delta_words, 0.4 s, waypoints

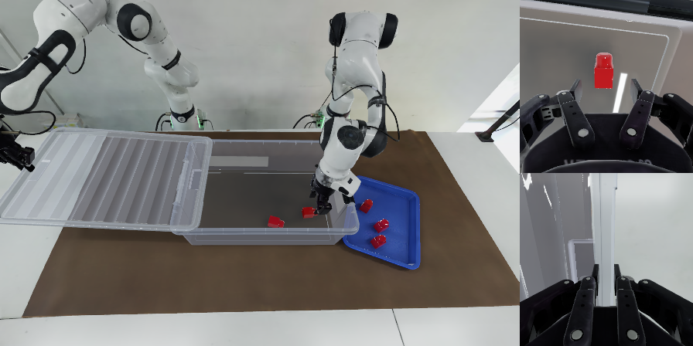R -734 646 492, -3 100 -1, -100 -3 1, 20. L 222 777 446, -6 100 -2, 12 -1 -99, 65. Camera 864, 2 80 60, 100 -3 0

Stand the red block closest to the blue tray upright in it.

R right 0 close 20 L left 8 down 62 tipaway 1 tipright 3 close 1
